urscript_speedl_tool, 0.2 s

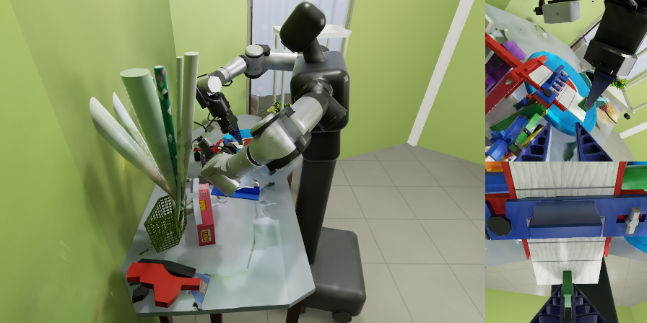R -10 663 1122, 42 91 -8, 19 0 98, 8. L -70 632 1003, -2 21 98, 69 -70 16, 24. Camera 886, 0 57 82, 100 0 0

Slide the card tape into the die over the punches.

speedl(in_tool([0.016, 0.000, -0.006, 0.00, 0.00, 0.00]), a=5) # right
rq_move(255) # right
speedl(in_tool([0.000, 0.000, 0.000, 0.00, 0.00, 0.00]), a=5) # left
rq_move(195) # left
